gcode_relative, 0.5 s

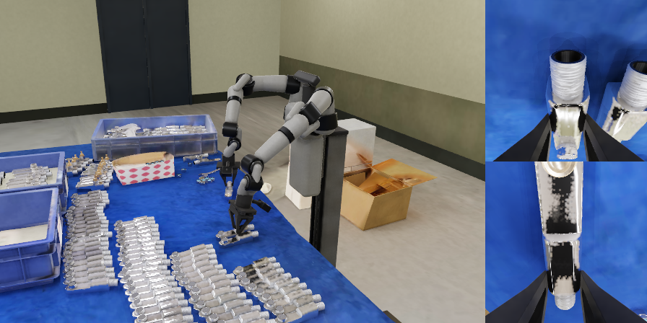R 361 7 34, -2 1 -100, 93 -38 -2, 28. L 456 391 26, 23 2 -97, -12 99 -1, 28. Camera 908 1703 787, -32 -88 -34, -94 34 0

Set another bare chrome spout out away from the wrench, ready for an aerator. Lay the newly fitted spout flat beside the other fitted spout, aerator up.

T1 G91 G1 X-0.2 Y-0.5 Z-0.4 A0.0 B0.0 C0.0 S0.0
T2 G91 G1 X3.3 Y-1.7 Z-0.8 A0.0 B0.0 C0.1 S0.0
